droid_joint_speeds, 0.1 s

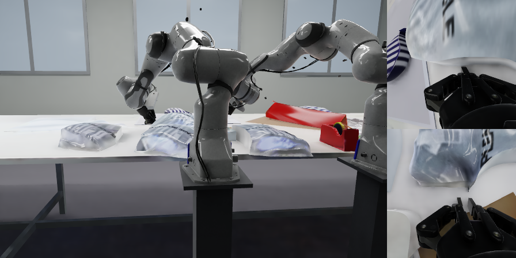R joints 12 58 26 -87 12 164 120, 645 178 25, 16 53 -83, 94 -33 -3, 22. L joints 18 63 8 -66 -59 124 -11, 773 495 24, 39 -51 -77, -81 21 -55, 0. Camera -928 453 323, 98 -10 -19, -10 -99 0

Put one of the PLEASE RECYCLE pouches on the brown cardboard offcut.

[0.01, -0.02, -0.01, -0.01, 0.01, -0.01, 0.02, 0.75, 0.01, 0.02, 0.00, 0.03, 0.00, -0.02, 0.00, 1.00]
